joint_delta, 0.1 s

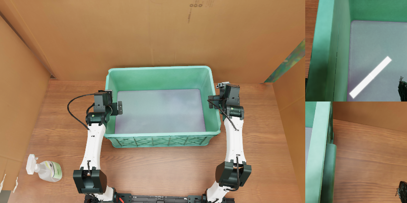R joints -7 108 106 -46 3 -15, 504 -323 254, 66 -13 -74, 4 -98 20, 95. L joints 2 98 92 -45 0 -1, 458 268 235, 62 1 -78, 5 -100 2, 95. Camera 19 12 1178, 44 3 -90, 3 -100 -2

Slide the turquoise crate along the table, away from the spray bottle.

R429496489509502457499 L417497501503511441500
